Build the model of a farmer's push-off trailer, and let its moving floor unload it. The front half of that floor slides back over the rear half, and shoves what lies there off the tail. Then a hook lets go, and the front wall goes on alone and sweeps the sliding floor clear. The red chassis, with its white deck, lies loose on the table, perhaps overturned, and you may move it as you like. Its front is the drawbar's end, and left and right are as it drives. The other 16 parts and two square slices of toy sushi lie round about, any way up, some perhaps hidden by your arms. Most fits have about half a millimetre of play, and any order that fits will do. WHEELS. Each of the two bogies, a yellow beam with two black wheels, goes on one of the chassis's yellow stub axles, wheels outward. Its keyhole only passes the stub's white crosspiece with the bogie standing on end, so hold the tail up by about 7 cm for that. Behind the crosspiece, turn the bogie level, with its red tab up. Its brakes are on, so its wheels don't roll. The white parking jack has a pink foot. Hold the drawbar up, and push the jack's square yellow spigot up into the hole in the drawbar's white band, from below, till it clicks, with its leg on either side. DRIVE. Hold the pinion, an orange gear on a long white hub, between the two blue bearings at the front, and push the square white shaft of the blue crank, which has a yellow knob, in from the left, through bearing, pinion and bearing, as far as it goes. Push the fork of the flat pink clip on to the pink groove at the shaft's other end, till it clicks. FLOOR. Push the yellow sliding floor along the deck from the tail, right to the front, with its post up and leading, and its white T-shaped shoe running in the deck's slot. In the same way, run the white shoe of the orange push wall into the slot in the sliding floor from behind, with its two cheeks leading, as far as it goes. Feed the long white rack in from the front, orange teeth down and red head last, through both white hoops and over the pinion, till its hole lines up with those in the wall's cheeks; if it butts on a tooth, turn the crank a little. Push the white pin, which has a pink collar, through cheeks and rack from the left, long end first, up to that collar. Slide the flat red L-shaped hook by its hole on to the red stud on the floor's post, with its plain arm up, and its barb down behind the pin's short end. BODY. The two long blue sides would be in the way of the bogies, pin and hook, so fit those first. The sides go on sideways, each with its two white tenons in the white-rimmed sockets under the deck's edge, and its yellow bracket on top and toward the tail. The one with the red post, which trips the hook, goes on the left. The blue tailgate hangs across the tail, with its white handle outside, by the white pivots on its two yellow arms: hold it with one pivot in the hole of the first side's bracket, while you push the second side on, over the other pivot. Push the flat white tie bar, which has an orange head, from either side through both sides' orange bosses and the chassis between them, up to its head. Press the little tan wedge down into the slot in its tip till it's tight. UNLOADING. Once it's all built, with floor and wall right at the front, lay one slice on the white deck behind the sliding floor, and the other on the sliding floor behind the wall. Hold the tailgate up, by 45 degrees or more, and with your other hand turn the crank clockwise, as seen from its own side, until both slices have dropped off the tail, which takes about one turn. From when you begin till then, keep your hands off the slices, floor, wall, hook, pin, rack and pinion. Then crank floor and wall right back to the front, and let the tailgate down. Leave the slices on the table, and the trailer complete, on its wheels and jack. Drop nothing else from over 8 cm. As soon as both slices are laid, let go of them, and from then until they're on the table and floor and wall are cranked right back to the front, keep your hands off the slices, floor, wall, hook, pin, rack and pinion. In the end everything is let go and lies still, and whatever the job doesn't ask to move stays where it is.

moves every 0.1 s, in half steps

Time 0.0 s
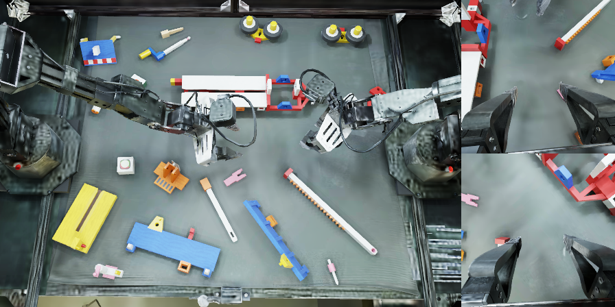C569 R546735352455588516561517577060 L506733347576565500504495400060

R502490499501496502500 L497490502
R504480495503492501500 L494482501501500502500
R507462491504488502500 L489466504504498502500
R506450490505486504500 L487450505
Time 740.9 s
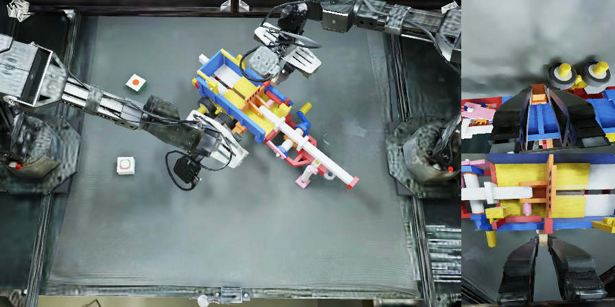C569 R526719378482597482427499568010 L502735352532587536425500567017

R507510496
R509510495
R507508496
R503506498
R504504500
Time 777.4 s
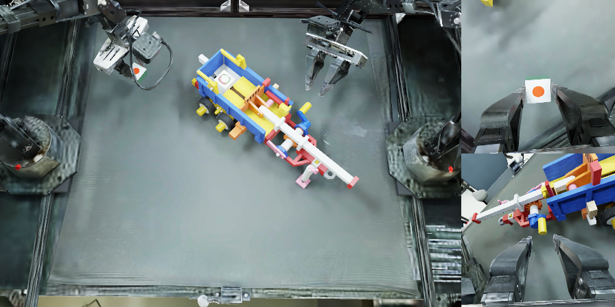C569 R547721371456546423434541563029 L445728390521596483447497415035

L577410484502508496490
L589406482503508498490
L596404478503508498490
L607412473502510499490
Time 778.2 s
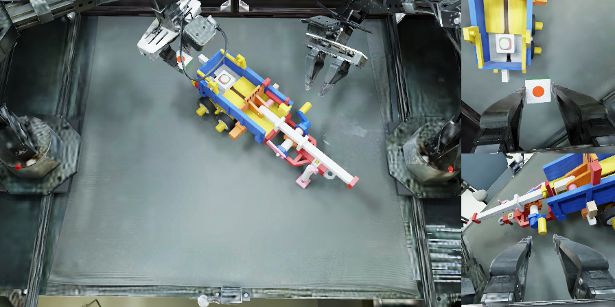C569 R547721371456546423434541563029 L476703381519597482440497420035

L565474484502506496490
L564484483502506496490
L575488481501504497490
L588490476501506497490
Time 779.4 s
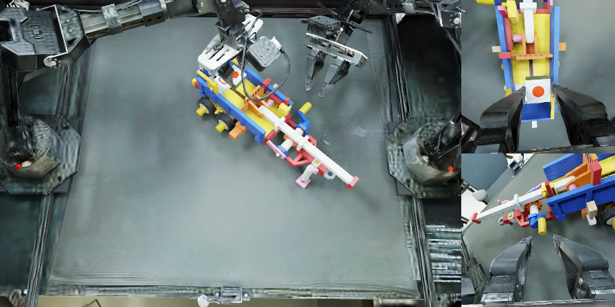C569 R547721371456546423434541563029 L503707374516597481434496425035

L528498493
L519500493
L516502495
L513506495
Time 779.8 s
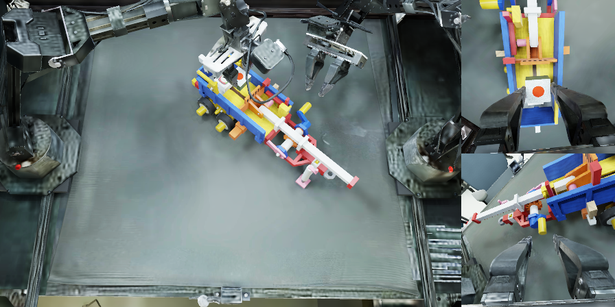C569 R547721371456546423434541563029 L506708374518597481434498425035

L510512494
L508514493
L508512493
L505506492
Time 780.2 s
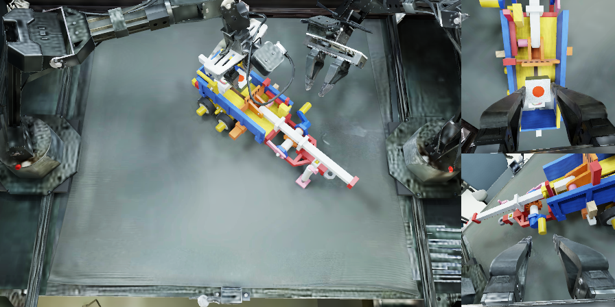C569 R547721371456546423434541563029 L506710374518597481434498425035

L505502492
L505500492
L505498492
L508496493
L506496494
L505496492
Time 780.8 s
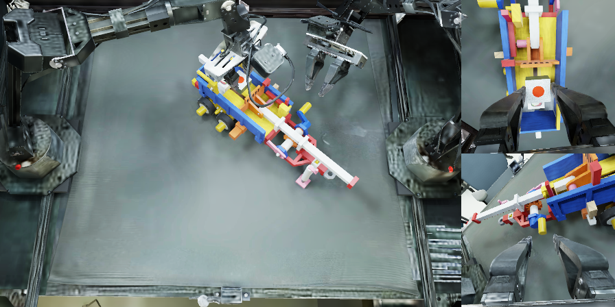C569 R547721371456546423434541563029 L506711373518597481434498425035

L505496497
L503494498
hold
L503496501
L503504501498502497490
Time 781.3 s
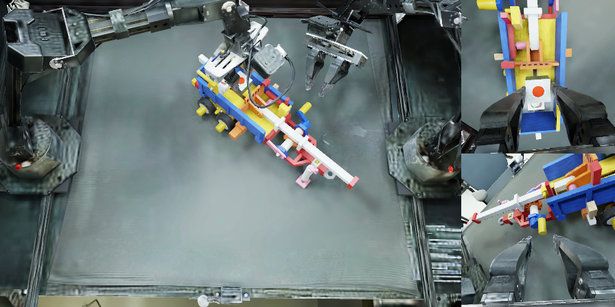C569 R547721371456546423434541563029 L507711373519596481433498425035

L503510501497502495490
L501514502494502494490
L498516504494500494490
L495516508494498494490
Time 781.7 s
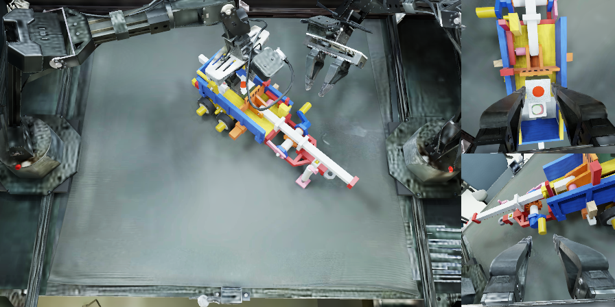C569 R547721371456546423434541563029 L508714372522595478432498427035

L494512510494498494490
L493508509495498496490
L495506508
L494506506
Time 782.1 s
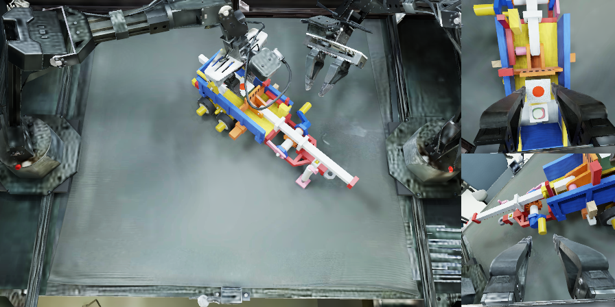C569 R547721371456546423434541563029 L508716372523594476432498427035

L494506506
L494512506
L494512506
L492512507
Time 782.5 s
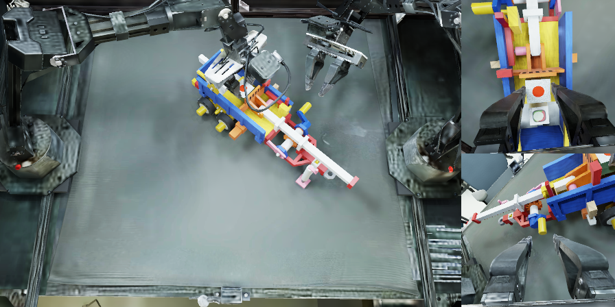C569 R547721371456546423434541563029 L508718372524594476432499427035

L492514507
L493512509
L494512506
L494510506
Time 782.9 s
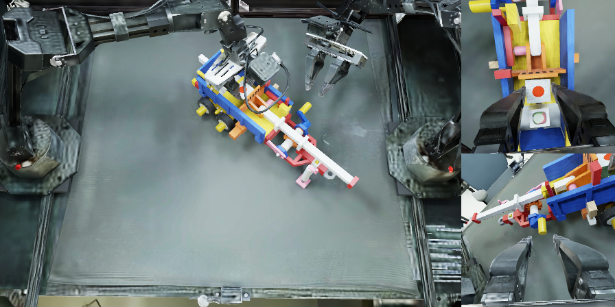C569 R547721371456546423434541563029 L508720372524594476432499427035

L494510506
L492514507
L491516508
L493512509
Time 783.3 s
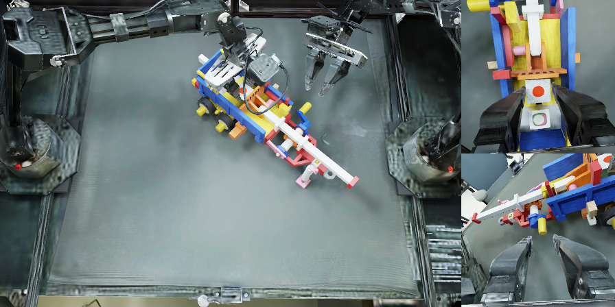C569 R547721371456546423434541563029 L508721372525594476431499427035

L493512509
L494512506
L494510506
L492510507
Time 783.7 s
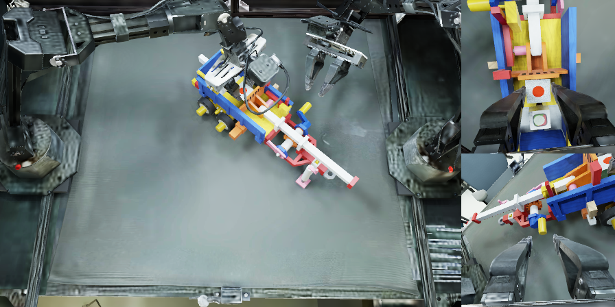C569 R547721371456546423434541563029 L508721372525594476432499427035

L492510507
L494508506
L498504504
hold
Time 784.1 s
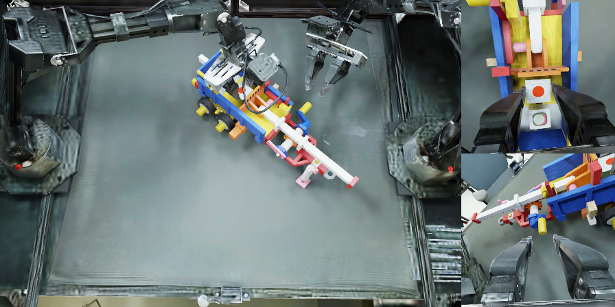C569 R547721371456546423434541563029 L507722373524594476432499427035

hold
L497502502
hold
L500500500
L500500500
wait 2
L499500503500500500514
L501500502500500500507
L501500502500500500505
hold
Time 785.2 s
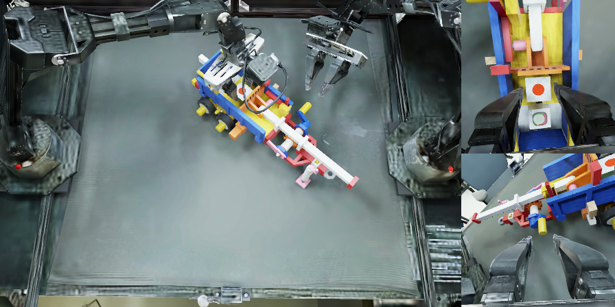C569 R547721371456546423434541563029 L507723373524594475432498426043

L502496499
L502494499
L502496496
L502496499
hold
L502496499
L502496499
L502496499
L502496499
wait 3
L502496499
hold
L498488501
L497480502
L493466509
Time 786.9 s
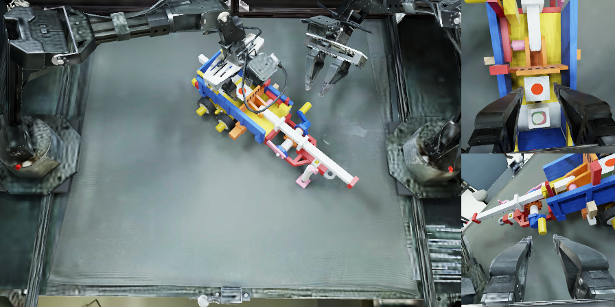C569 R547721371456546423434541563029 L507722373523594475432497427042

L491454512
L488442519
L485436521
L476430530497496490484
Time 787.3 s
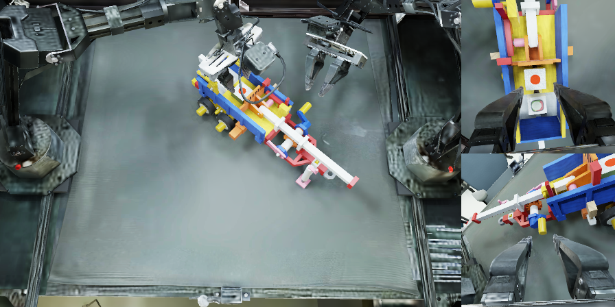C569 R547721371456546423434541563029 L505714374523594474431497428039

L466430537492496486484
L454440548482496478491
L440458555475496473500
L455480538482496481500
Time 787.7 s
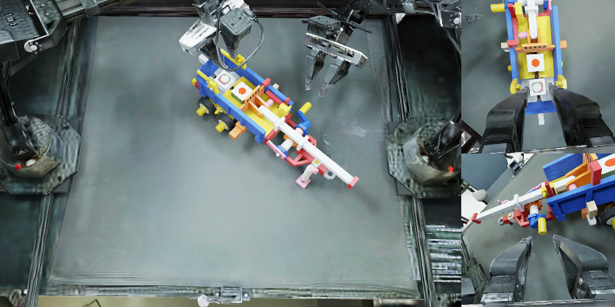C569 R547721371456546423434541563029 L498704383536587466432500427027

L456492536480496482500
L453498530477498477500
L442506544471498471500
L436512557468494470500
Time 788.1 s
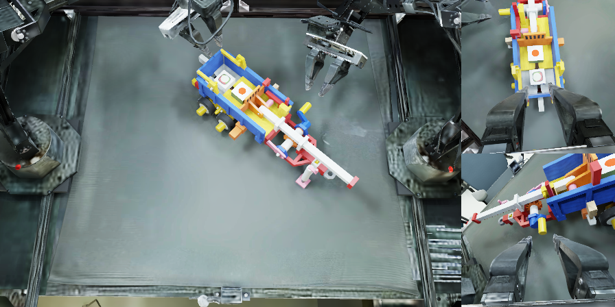C569 R547721371456546423434541563029 L490703390549575455431502428027

L437524551469494472500
L445530540470496476500
L459534525474496483500
L468538517477498488500
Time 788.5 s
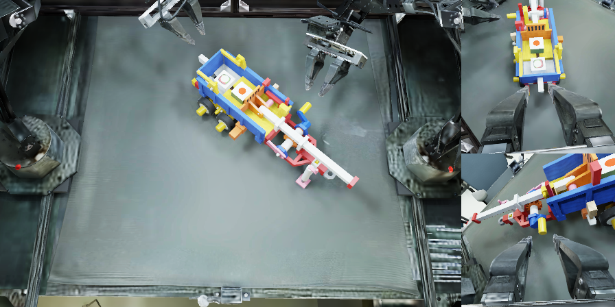C569 R547721371456546423434541563029 L482705398560560447433503426027

L474540511480498491500
L478536511483498491500
L480534510484498493500
L482530506486498497500
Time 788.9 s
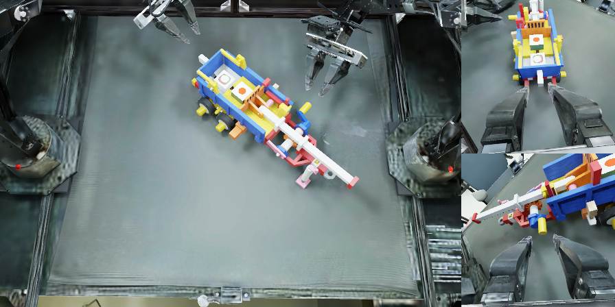C569 R547721371456546423434541563029 L479709400564553444433504426027

L491528496488500500500
L499526491491500501500
L503528486491500501500
L506528483492500502500
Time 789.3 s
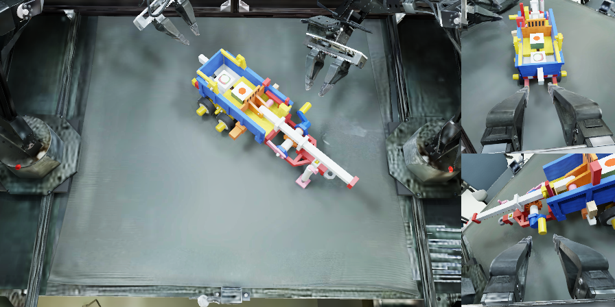C569 R547721371456546423434541563029 L479710401565551444433504426027

L504526484492500502500
L502522485492500502500
L500520488492500502500
L498518489493500504500
